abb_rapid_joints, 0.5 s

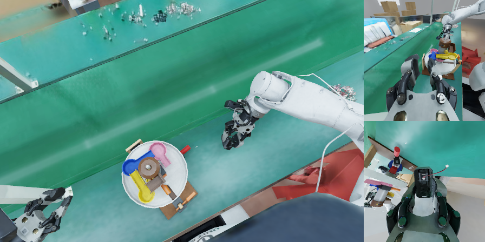R joints -19 -22 4 -92 47 45 67, 313 -237 120, -27 59 -76, -61 -71 -34, 37. L joints -101 -13 132 -110 39 -35 51, 346 271 331, 43 -90 -8, -90 -43 0, 19. Camera 216 4 910, 29 -14 -95, -44 -90 0
T_ROB_R: MoveAbsJ [-18.5,-22.1,4.3,-92.3,46.9,45.4,66.8], vmax, fine, tool0;
T_ROB_R: g_MoveTo 36.8;
T_ROB_L: MoveAbsJ [-100.7,-13.3,132.0,-109.8,38.5,-34.9,51.4], vmax, fine, tool0;
T_ROB_L: g_MoveTo 19.5;

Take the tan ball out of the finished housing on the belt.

T_ROB_R: MoveAbsJ [-10.2,-21.9,-4.5,-96.5,29.7,40.9,67.0], vmax, fine, tool0;
T_ROB_R: g_MoveTo 0.0;
T_ROB_L: g_MoveTo 19.7;
